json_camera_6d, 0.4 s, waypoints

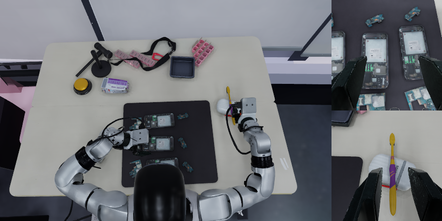R 284 -11 924, -5 -53 85, 100 -7 2, 29. L -62 129 885, 72 27 64, 0 92 -39, 59. Camera 989, -2 -38 -92
{"right": {"position": [0.284, -0.011, 0.924], "rotation": [-0.050, -0.846, -0.531, 0.997, -0.069, 0.016], "gripper": 0.029}, "left": {"position": [-0.062, 0.129, 0.885], "rotation": [0.694, -0.278, -0.664, -0.002, 0.922, -0.388], "gripper": 0.059}}

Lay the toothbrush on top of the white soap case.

{"done": true}
